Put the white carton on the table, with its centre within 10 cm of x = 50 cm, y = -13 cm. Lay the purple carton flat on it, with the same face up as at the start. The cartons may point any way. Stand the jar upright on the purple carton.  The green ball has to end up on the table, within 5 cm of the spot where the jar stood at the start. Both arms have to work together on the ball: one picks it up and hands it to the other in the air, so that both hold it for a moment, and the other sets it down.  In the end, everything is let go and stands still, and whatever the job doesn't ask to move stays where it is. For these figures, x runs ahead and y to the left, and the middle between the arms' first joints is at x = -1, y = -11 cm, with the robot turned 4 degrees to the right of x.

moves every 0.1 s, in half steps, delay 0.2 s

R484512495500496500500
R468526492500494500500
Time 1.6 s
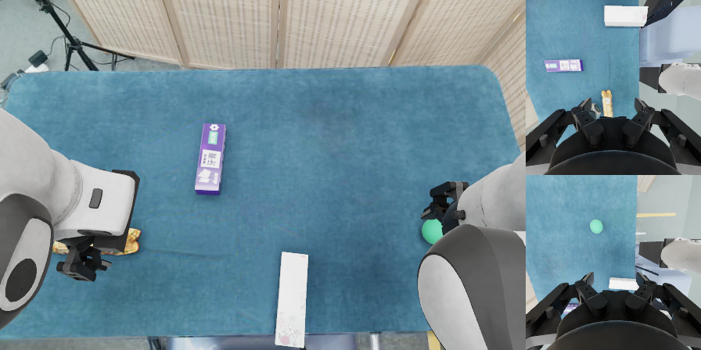C567 R559634274499600501497500400085e555549155 L438634279499600502492502400085e430550160

R447544486500472500500
R437552484502454500500
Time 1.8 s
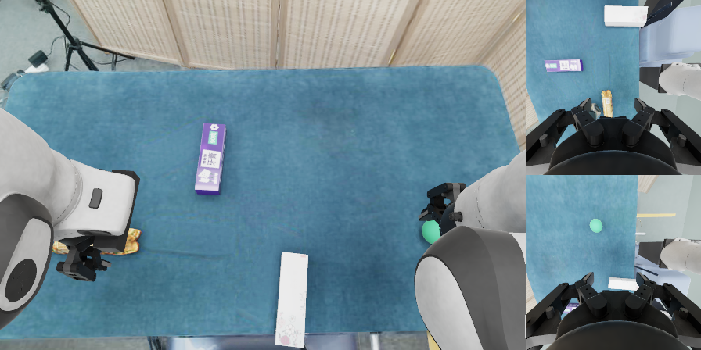C567 R557636273499600500499500400085e556549155 L438634279499600502492502400085e430550160

R433554481502442500500
R437554482502434500500
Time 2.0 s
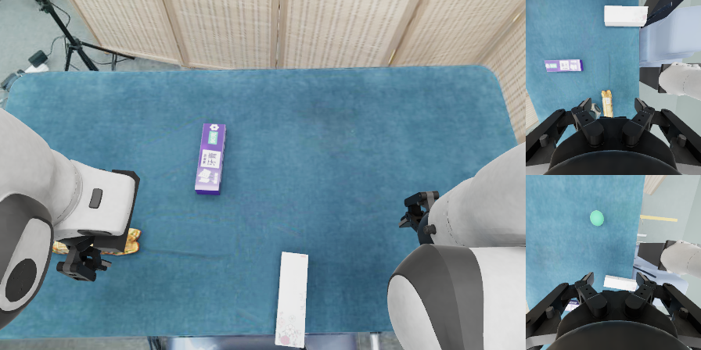C567 R548643271499600500523500403085e559549155 L438634279499600502492502400085e430550160

R439552484500432500500
R439554486500432500500
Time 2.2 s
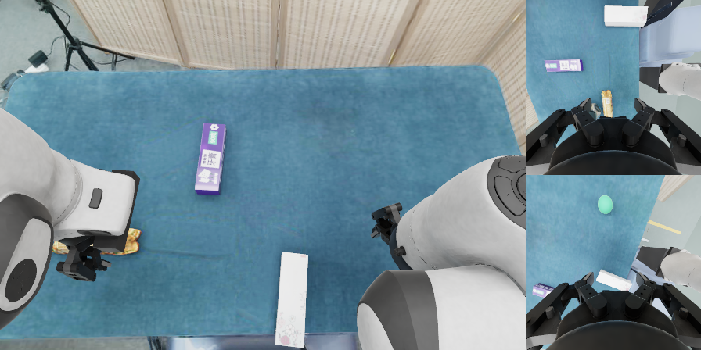C567 R543647269499600500542501409085e561549155 L438634279499600502492502400085e430550160

R437554486500434500500
R437554486500434500500
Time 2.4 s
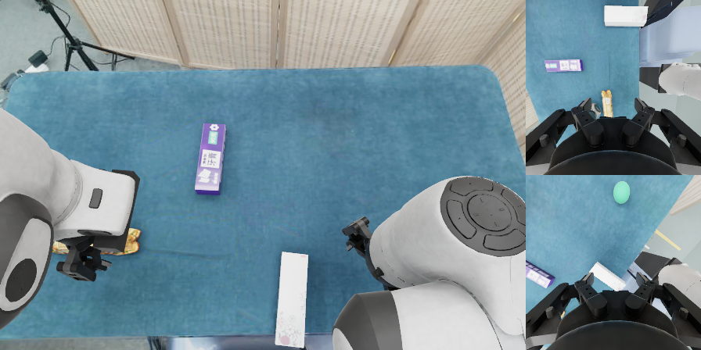C567 R536653267500600500565500424085e564548158 L438634279499600502492502400085e430550160

R439554486500432500500
R439554486500432500500
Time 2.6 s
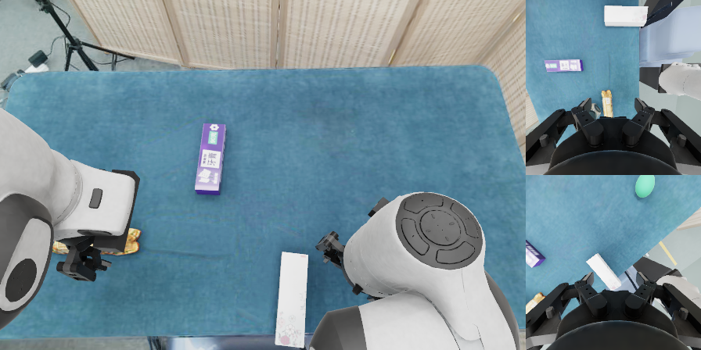C567 R529658265500600500582500443085e565547162 L438634279499600502492502400085e430550160

R439554486500442500500
R437554486500450500500
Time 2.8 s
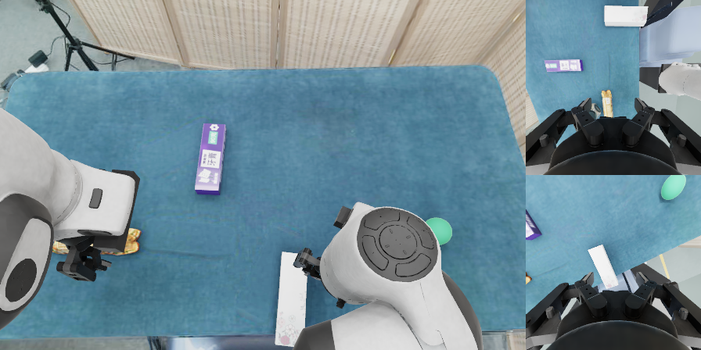C567 R523664263500600500594500467085e566545168 L438634279499600502492502400085e430550160

R449544491500470500500
R460534491500490500500
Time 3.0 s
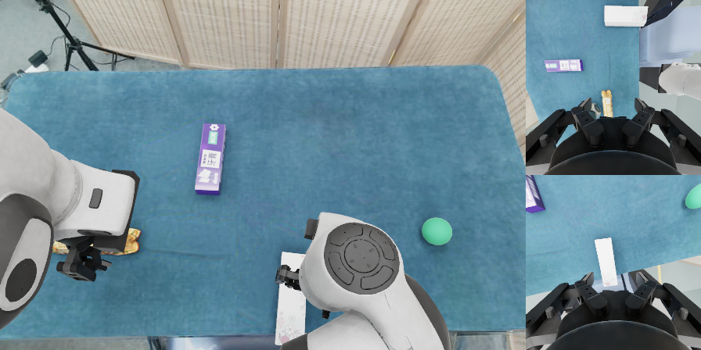C567 R516670261501600500599499486085e565543174 L438634279499600502492502400085e430550160

R482512499
R492502499
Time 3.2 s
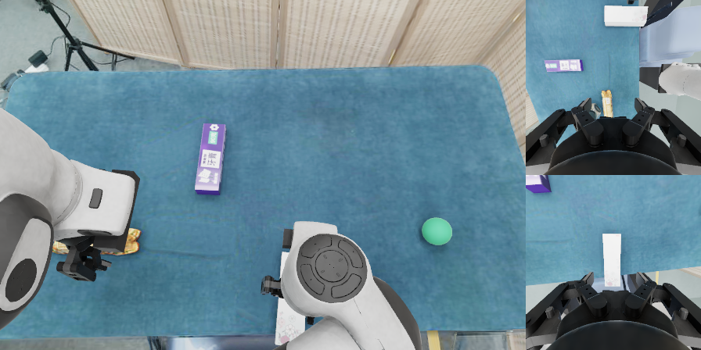C567 R512674260501600500600499490085e562542179 L438634279499600502492502400085e430550160

hold
hold
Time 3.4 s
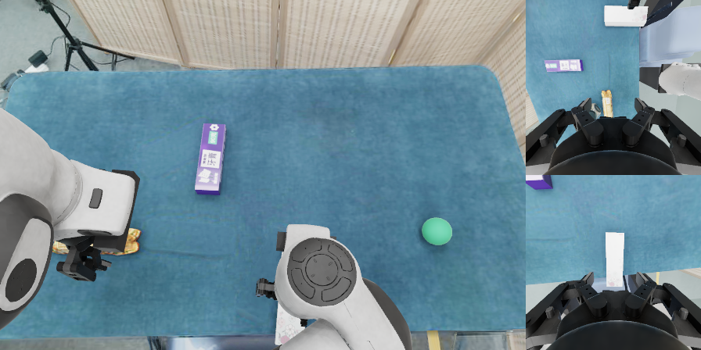C567 R511674260501600500600499490085e562542179 L438634279499600502492502400085e430550160

hold
R500520500
R502540500
R502582502
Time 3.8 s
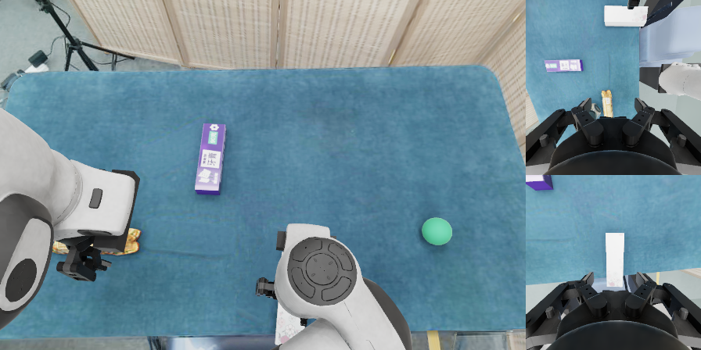C567 R511676260501600500600499490085e561542181 L438634279499600502492502400085e430550160

R500606502
R500608504
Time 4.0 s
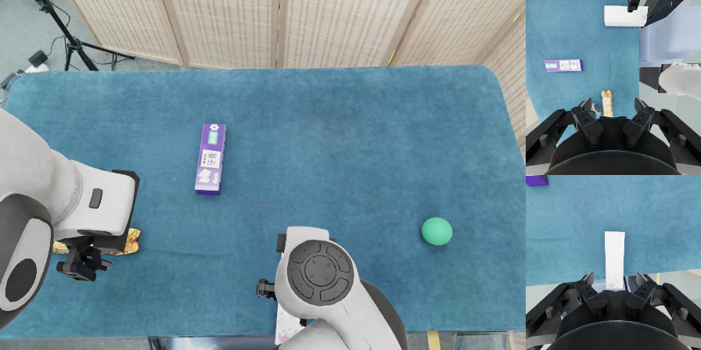C567 R512682260501600499599499490085e557542188 L438634279499600502492502400085e430550160

R500594504
R498566506
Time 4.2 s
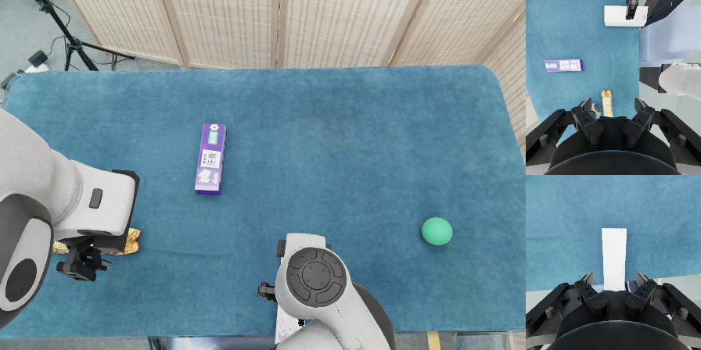C567 R512696260501600499599499490085e549543202 L438634279499600502492502400085e430550160

R498552504
R496534504
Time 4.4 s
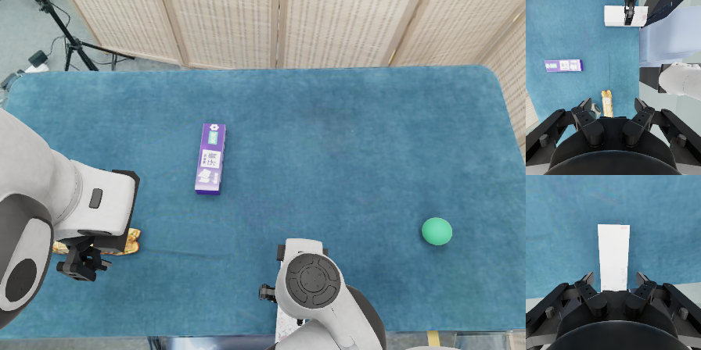C567 R512702260501600499599499490085e545545208 L438634279499600502492502400085e430550160

R498526502
R500514502
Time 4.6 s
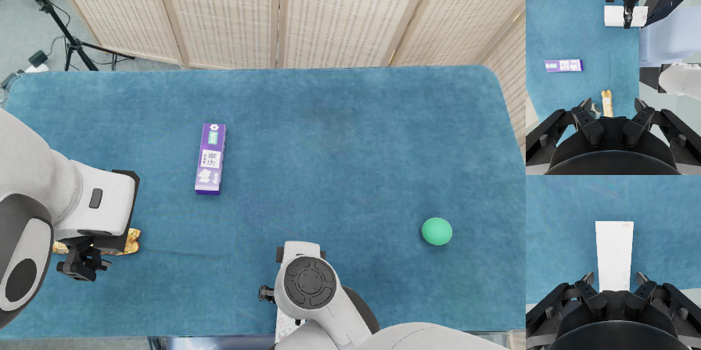C567 R512706260501600499599499490085e542547214 L438634279499600502492502400085e430550160

R500506502
hold
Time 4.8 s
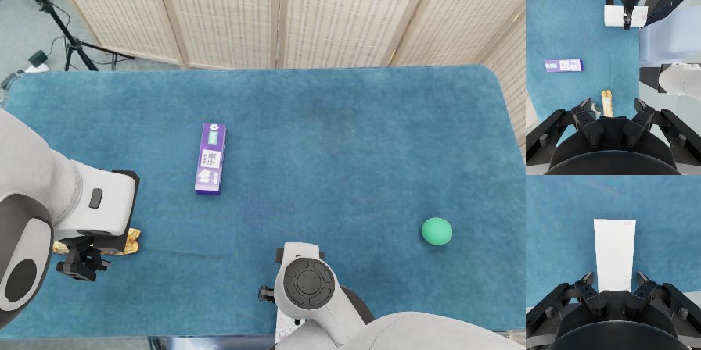C567 R512707260501600499599499490085e541548216 L438634279499600502492502400085e430550160

hold
hold
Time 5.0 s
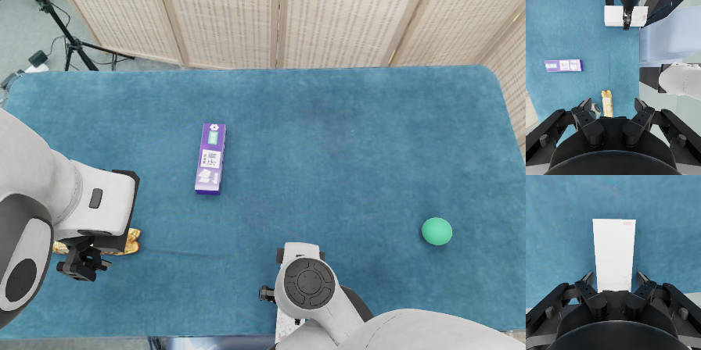C567 R512707260500600500599499490085e541548216 L438634279499600502492502400085e430550160

hold
R500500500500500500460
